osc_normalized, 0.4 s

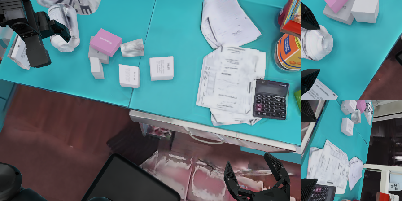R 368 -183 168, 64 64 -42, 70 -71 0, 103. L 358 504 123, 13 11 -98, -78 63 -3, 79. Camera 210 24 845, 21 13 -97, 54 -84 0

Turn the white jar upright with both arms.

[0.000, 0.000, 0.000, 0.000, 0.000, 0.000, -1.00, 0.042, -0.024, -0.164, 0.037, 0.025, -0.170, -0.58]
